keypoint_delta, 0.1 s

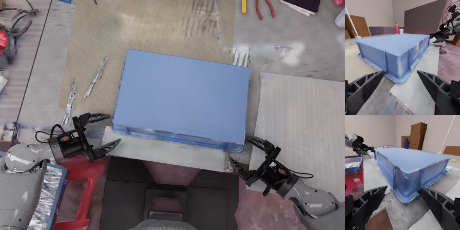R 237 816 77, -68 34 65, 69 0 72, 78. L -174 810 140, 84 35 41, 44 0 -90, 79. Camera 850, 2 97 23, 100 -2 0

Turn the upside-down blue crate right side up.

R495500500497500498504501504 L506500499500500500500500500
